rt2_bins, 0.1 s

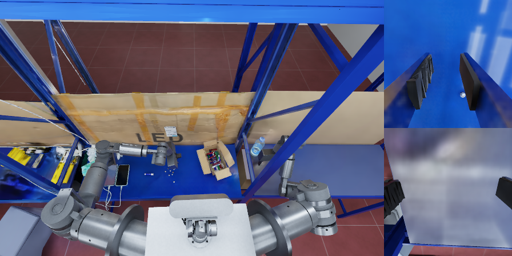R 408 -523 75, -2 1 -100, 2 -100 -1, 96. L 454 101 69, 14 -21 -97, -99 -13 -11, 27. Camera -128 36 1299, 57 -4 -82, -4 -100 1

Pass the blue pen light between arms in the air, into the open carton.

0 128 128 128 128 128 128 0 115 161 126 138 133 119 182
